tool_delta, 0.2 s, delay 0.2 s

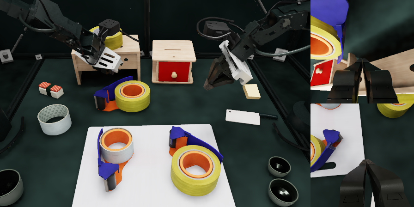R 142 362 521, -61 80 -1, -1 1 100, 0. L -133 430 687, 31 81 51, -84 -2 54, 0. Camera 510, 1 63 77, 100 -2 0

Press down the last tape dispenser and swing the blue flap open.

R500500500 L489508491500499499500
